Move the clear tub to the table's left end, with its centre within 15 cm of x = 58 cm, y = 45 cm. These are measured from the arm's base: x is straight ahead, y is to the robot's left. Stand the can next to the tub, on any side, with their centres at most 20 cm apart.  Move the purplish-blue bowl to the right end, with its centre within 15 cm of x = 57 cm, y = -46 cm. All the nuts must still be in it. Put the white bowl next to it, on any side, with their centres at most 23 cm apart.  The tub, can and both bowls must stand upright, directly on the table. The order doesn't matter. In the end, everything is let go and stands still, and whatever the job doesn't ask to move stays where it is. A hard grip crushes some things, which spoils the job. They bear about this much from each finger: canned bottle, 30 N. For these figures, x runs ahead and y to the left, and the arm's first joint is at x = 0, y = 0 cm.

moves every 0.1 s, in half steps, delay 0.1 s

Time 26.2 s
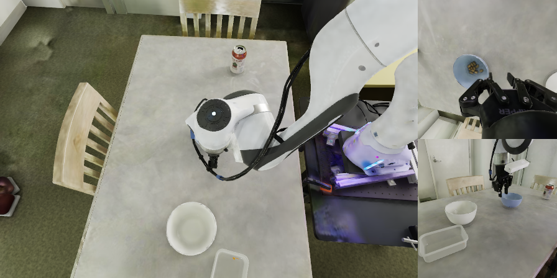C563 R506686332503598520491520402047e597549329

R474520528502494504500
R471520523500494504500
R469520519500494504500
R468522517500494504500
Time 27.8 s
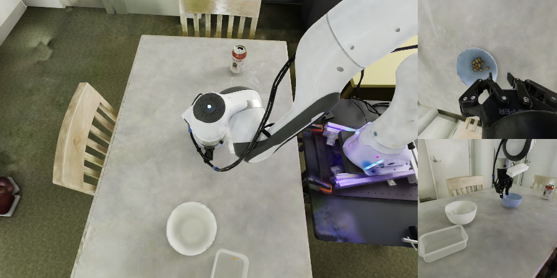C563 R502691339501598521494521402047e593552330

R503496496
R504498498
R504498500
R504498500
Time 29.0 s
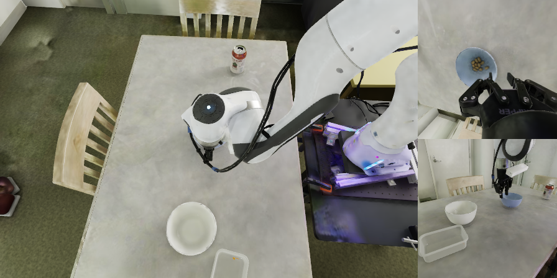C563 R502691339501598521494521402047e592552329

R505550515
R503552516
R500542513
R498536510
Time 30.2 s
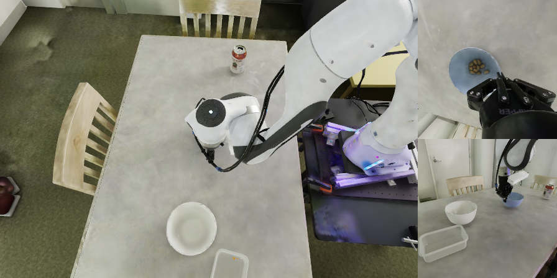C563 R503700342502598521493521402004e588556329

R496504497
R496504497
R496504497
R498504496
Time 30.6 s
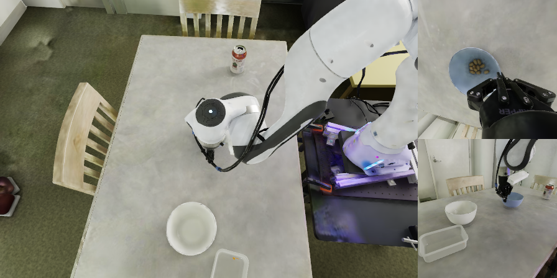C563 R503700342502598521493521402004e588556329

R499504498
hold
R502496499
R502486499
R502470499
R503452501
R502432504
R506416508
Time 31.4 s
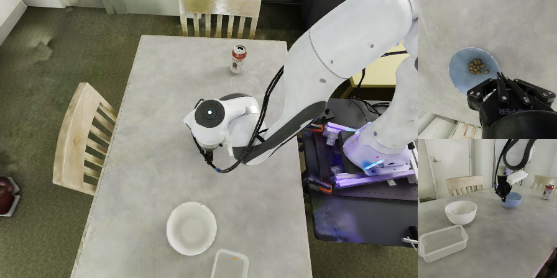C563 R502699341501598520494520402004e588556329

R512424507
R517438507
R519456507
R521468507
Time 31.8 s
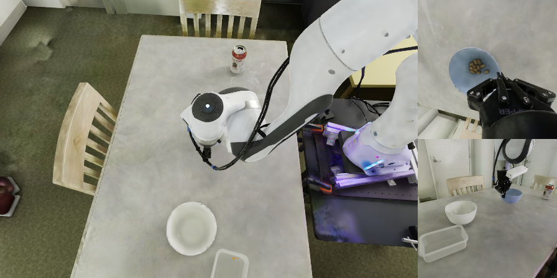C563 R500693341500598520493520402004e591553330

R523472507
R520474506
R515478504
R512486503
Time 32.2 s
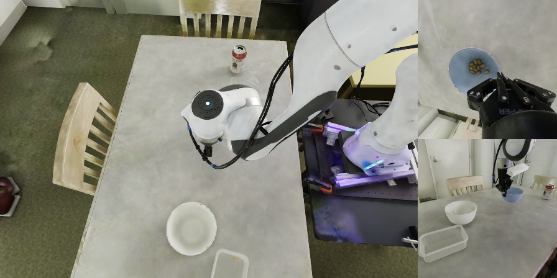C563 R502690341502598521493521402004e593552330

R508494503
R504502503
R499506503
R495506503
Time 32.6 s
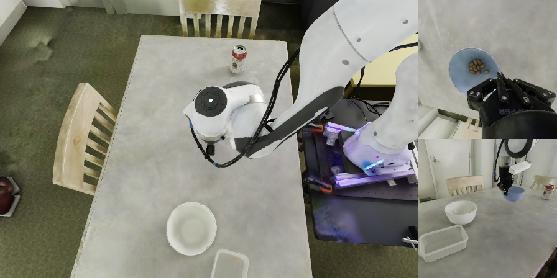C563 R504688342502598521494521402004e595550331

R492504502
R492504502
R493504499
R493504499
R493504499
R493504499
R493500508
R491496518
R490494538
R488492557
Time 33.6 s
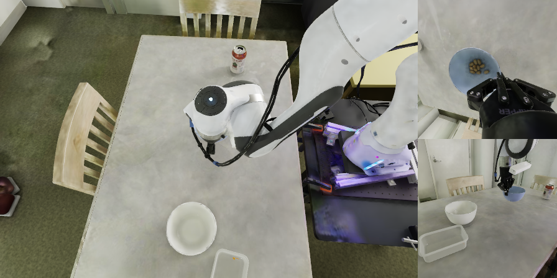C563 R504688343502598521493521403004e595550331

R487492575
R487494588
R487496593
R485498594
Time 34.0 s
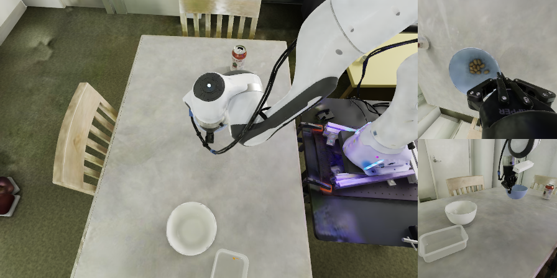C563 R503687354502597522494522403004e594550334

R484500592
R483502590
R483504588
R483504588
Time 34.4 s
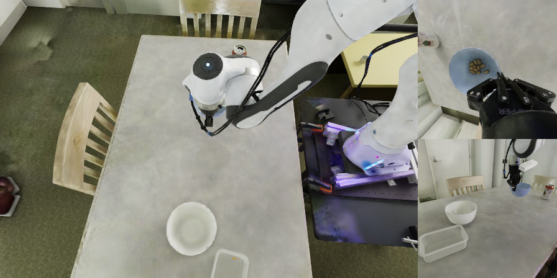C563 R502686369503597523494523403004e593551338

R482504587
R483506588
R483506588
R481506589
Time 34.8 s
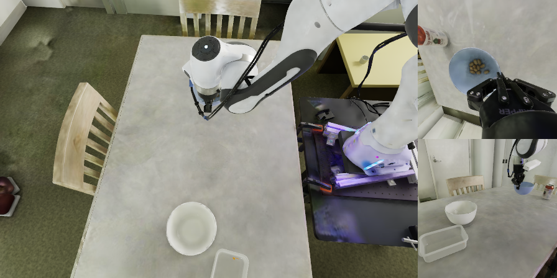C563 R501686383503597523494523403004e592553343

R481506589
R479506590
R479508590
R479510590
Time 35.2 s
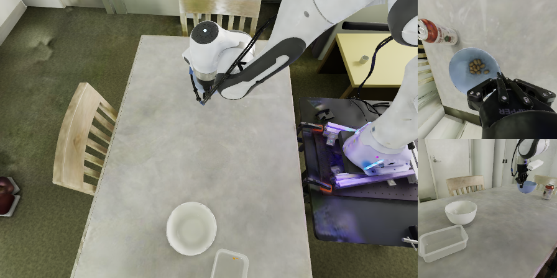C563 R500686397503597523494523403004e590555347

R479510590
R479512590
R481514589
R481514589494502501497
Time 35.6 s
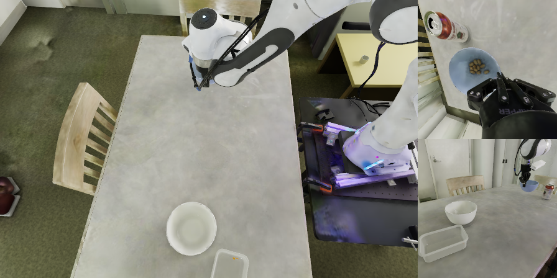C563 R499686411502597523494523403004e587558353

R483518588494502501497
R483520588494502501497
R481524585493502499497
R481528576493500499497
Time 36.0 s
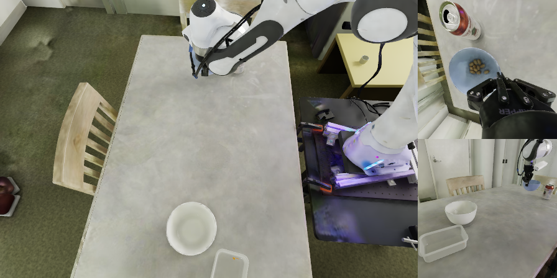C563 R498688426502597524494524403004e584563358

R482526555491500500497
R482534537492502502497
R484538523492502502497
R485540514492502502497
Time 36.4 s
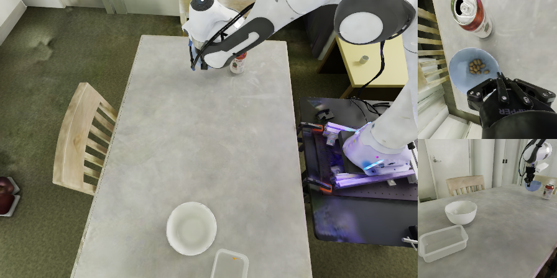C563 R498691435502597524495524403004e582568363

R486532507492502502497
R487530504492502502497
R487526500493502503497
R488524499493502503497
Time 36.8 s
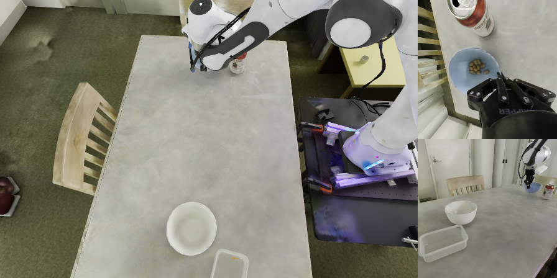C563 R497695437503597524495524403004e580572365

R489524496493502503497
R488524497491502504497
R488526497492502506497
R488522499494502505497
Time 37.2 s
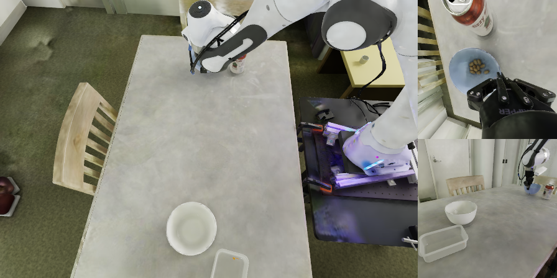C563 R497698437504597524495524403004e579573365

R488516499494502505540
R488510499494502505540
R488506499494502505539
R490508498494502505530
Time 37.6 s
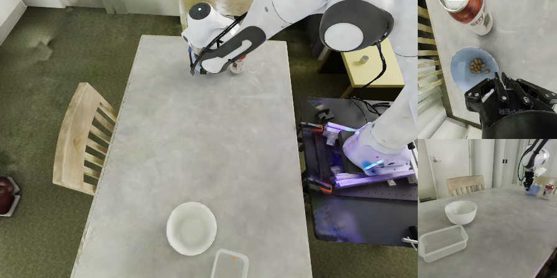C563 R497699437504597523495524403020e579574366

R492510497494502505522
R492510497494502505513
R493508499
R496504500
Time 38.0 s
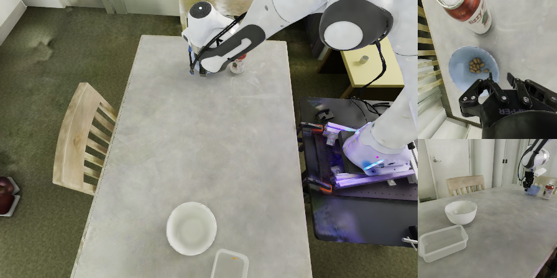C563 R496700437502598521494521402047e579575367

hold
hold
hold
hold
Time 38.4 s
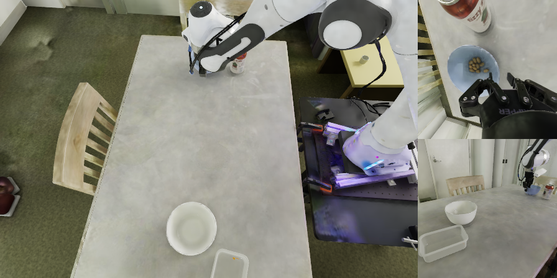C563 R496701437501598520493520402047e579575367

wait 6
R501488497
R502476495
R501450488
R503426483
R513406481499504498500
R529398477496508495500
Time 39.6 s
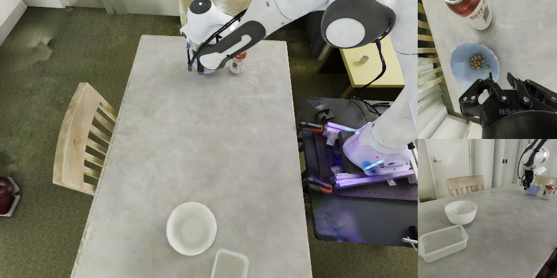C563 R493696437499598521493521402047e580573367

R552400484492518497500
R572406488489526496500
R590422499488532497500
R600436505486536498500
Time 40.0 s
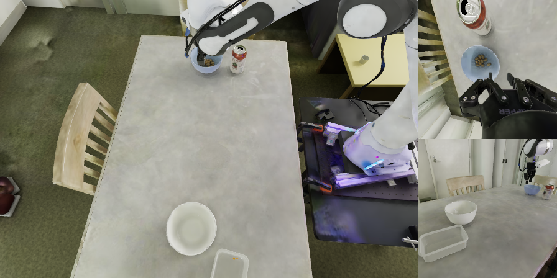C563 R496682437500598518487518403047e585566365

R607452511485538501540
R611462513485538501540
R613472514483540502538
R612478515482540500529
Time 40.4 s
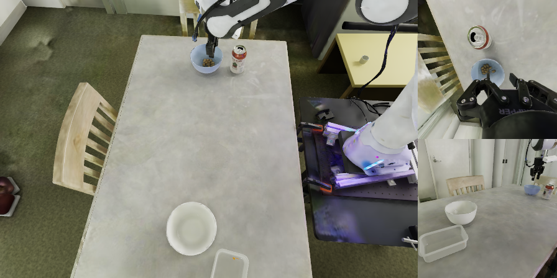C563 R508676442500599512471512405064e591560366

R610484516482538500520
R605488516485538501511
R580490504488528499500
R573496500488524499500
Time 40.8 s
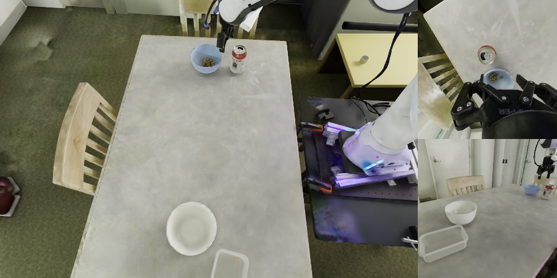C563 R521675448500600506456505410089e596556368

R564500496490520498500
R563502496490518498500
R553502495493516499500
R543506493495512498500
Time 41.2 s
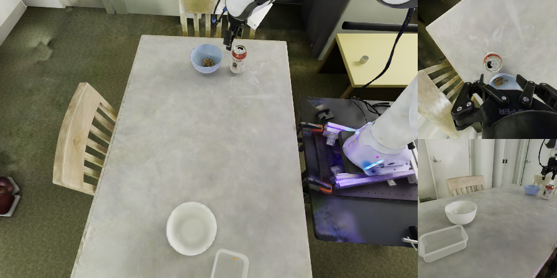C563 R528676451500600503449502414089e599555370

R534508488495508498500
R527510487497506499500
R524512491497506499500
R523512493498506501500
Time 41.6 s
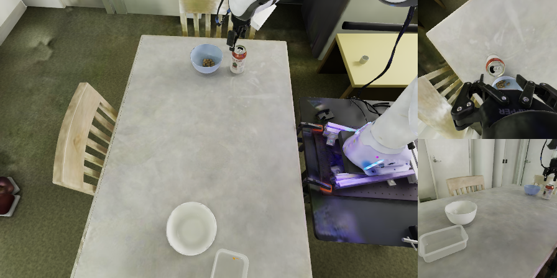C563 R531678451500600501447501415089e599555370

R521514497
R521516499
R517514498
R513510496
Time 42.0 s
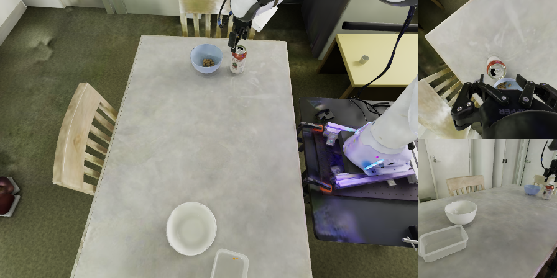C563 R533680451500600500445500416089e599555371

R511508495
R509504496
R509504496
R509504496
R507502497
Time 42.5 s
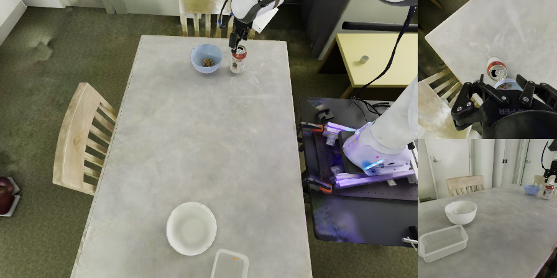C563 R534680451500600500445500417089e599555371

R505500497
R504498498
R501496497
R501496497
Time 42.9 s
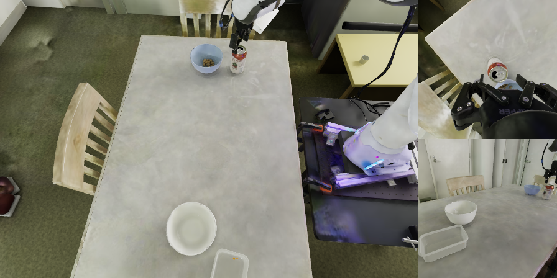C563 R534681451500600500445500417089e600555371

R500496496
R500496496
R500496496
R501496497
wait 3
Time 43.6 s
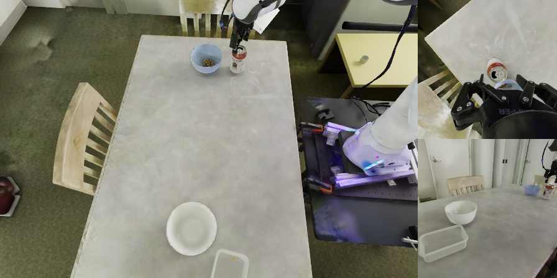C563 R534681450500600500445500417089e600555371

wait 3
R501512502
R501524502
R502546504
R503566505
R501572506
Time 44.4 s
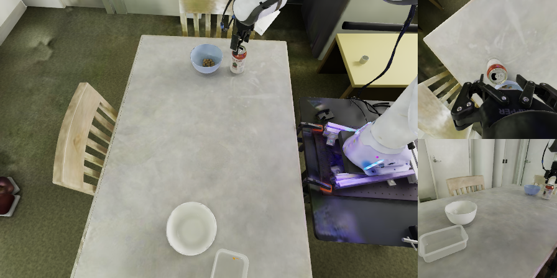C563 R535683449499600500445500417089e600555371

R497572508
R495558509
R494546510
R494530510500500500488
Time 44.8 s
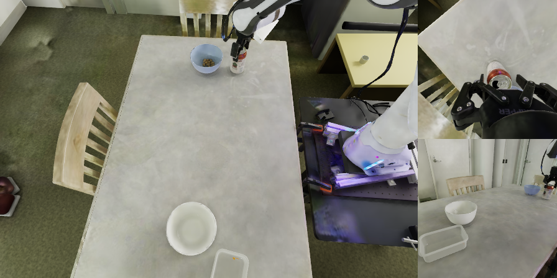C563 R536691449500600500445500417089e597558373

R492518511500500500488
R493512512500500500491
R493510512
R492510511
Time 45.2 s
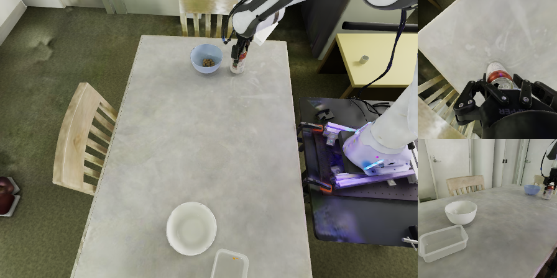C563 R536693449500600499445499417076e596559374

R490510511
R490510511
R492508511
R495506507
R497504504
R498500501499500498488
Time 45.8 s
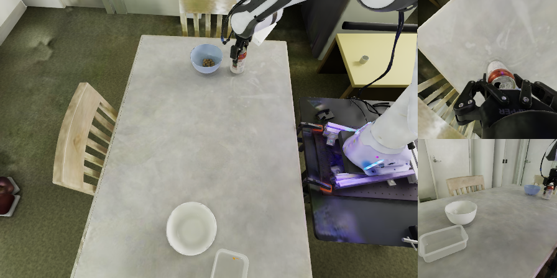C563 R535695450500600500445500417076e596561375

R502498499499500498488
R501496497499500498492
R505496496
R505498496
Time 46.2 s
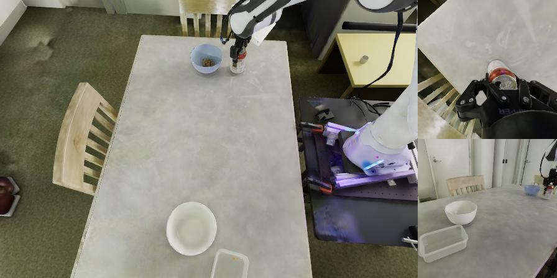C563 R535695451499600500445500417065e595561375

R505498496
R505498496
R503496496
R504496498
R504496498
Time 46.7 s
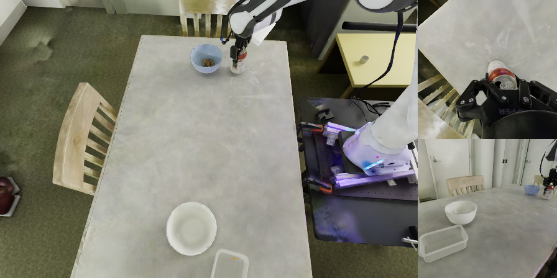C563 R535695451500600499445499417065e595561375

R502488499
R502480499
R503462501
R504448500
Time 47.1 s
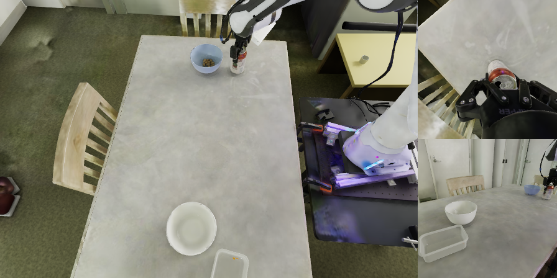C563 R535694450500600499445499417065e595561375

R504434500
R505428497
R505446496
R505466496
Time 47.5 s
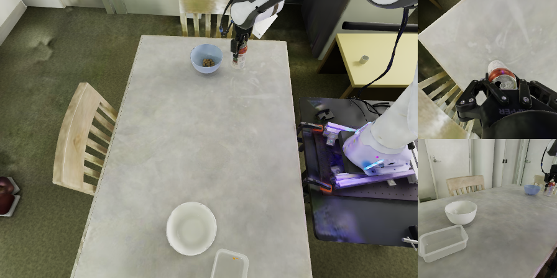C563 R534686451500600499445499416065e598558373

R506486495
R506496495
R507500497
R507500497
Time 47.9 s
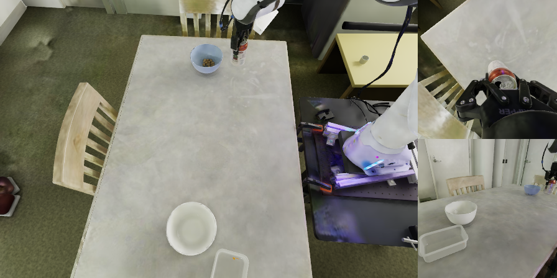C563 R534683451499600498445498416065e599556372

R506500495
R506500495
R505498496
R504496498
